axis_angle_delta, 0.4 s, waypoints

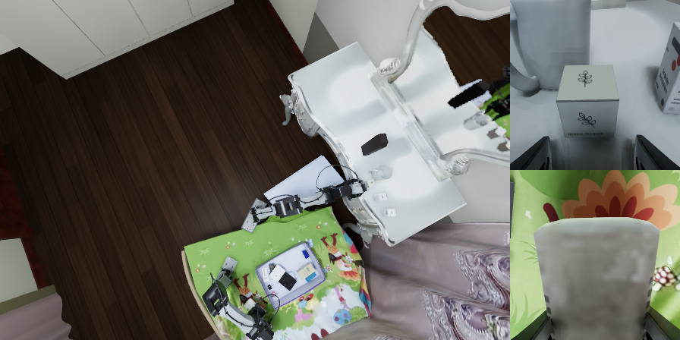R 236 -262 112, 1 -2 -100, -29 -96 2, 53. L 466 614 218, 72 65 -24, 67 -74 0, 55. Camera 1 203 1585, -8 16 -98, 89 45 0

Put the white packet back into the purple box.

right position: 5.0 7.9 4.5; rotation: 0.02 -0.08 1.00 42.6; gripper: 5.0
left position: -7.3 -6.6 8.6; rotation: 0.69 -0.71 0.09 4.0; gripper: 5.5
